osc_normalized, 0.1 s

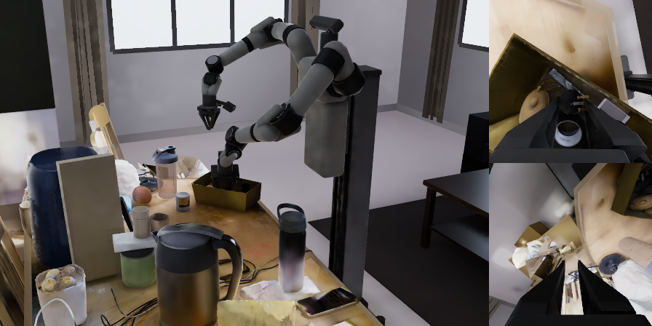R 306 -384 212, 0 1 -100, 66 75 1, 21. L 326 -133 42, -10 -36 -93, -97 26 0, 38. Camera 913 1703 845, -32 -88 -34, -94 34 0

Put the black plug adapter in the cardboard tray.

[0.000, 0.000, 0.000, 0.000, 0.000, 0.000, 0.53, 0.002, 0.001, -0.003, 0.000, 0.000, 0.000, -0.19]
